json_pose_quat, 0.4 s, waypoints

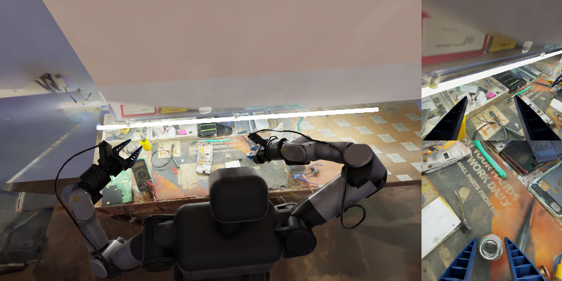R 372 -167 31, 34 50 -80, 83 -56 0, 38. L 368 325 224, 75 -65 -12, -63 -76 17, 61. Camera -122 40 1145, 46 -2 -89, -9 -100 -2
{"right": {"position": [0.372, -0.167, 0.031], "rotation": [0.150, -0.836, -0.447, -0.280], "gripper": 0.038}, "left": {"position": [0.368, 0.325, 0.224], "rotation": [0.283, 0.722, -0.201, 0.599], "gripper": 0.061}}

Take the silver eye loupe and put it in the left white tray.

{"right": {"position": [0.367, -0.175, 0.049], "rotation": [0.150, -0.837, -0.446, -0.279], "gripper": 0.000}, "left": {"position": [0.368, 0.325, 0.225]}}
